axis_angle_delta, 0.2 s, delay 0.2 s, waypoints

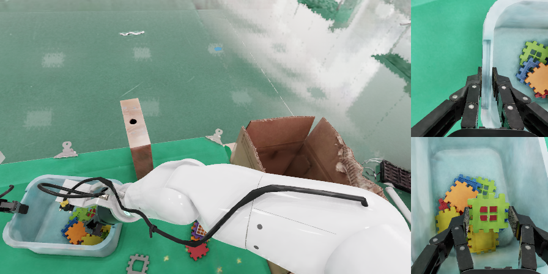R 529 114 102, 36 49 -79, 91 -38 17, 52. L 566 282 108, 28 -14 -95, -26 -96 7, 13. Camera 222 -55 745, 60 -22 -77, -23 -97 10

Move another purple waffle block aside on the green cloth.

right position: -0.1 0.0 -0.3; rotation: -0.77 0.63 -0.08 0.6; gripper: 6.5
left position: -0.1 0.1 -0.1; rotation: 0.19 0.96 0.18 0.4; gripper: 0.3
